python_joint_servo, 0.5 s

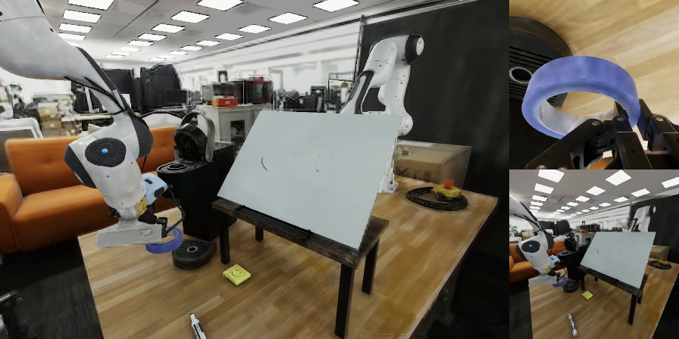R joints 36 32 -18 -133 116 155 -139, 494 150 88, 33 38 -87, -75 66 1, 17. Camera 196 -484 481, 75 60 -29, 62 -79 -2
arm.servo_j([0.629, 0.551, -0.321, -2.321, 2.028, 2.703, -2.429])
arm.gripper.move(0.017)

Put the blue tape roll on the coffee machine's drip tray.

arm.servo_j([0.572, 0.668, -0.340, -2.178, 2.053, 2.725, -2.314])
arm.gripper.move(0.000)
